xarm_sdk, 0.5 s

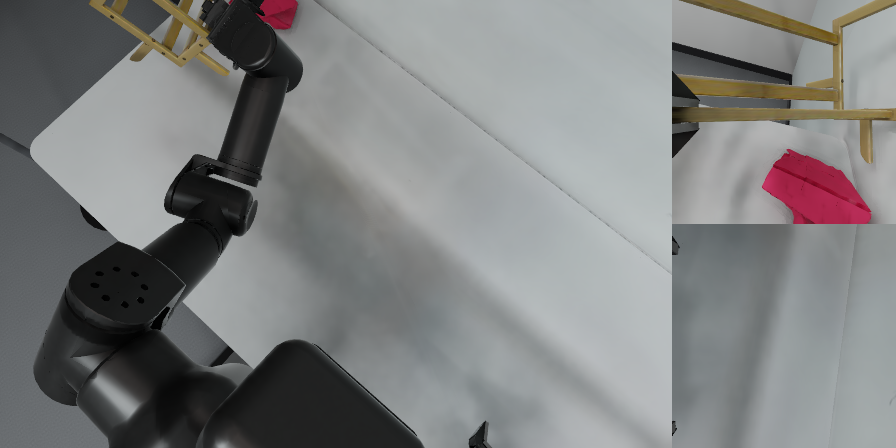R 246 -330 144, 77 22 -60, 27 -96 -1, 107. L 486 657 235, 22 75 -62, 24 -66 -71, 11. Camera 174 48 1052, 17 15 -98, 66 -75 0
right.set_servo_cartesian([246.3, -330.1, 143.9, -179.2, -53.5, 15.0])
right.set_gripper_position(850)
left.set_servo_cartesian([485.5, 657.3, 234.8, -131.2, -18.9, -0.7])
left.set_gripper_position(91)

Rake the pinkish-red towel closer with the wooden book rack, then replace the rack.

left.set_servo_cartesian([485.8, 704.9, 185.6, -128.4, -19.6, -4.4])
left.set_gripper_position(0)
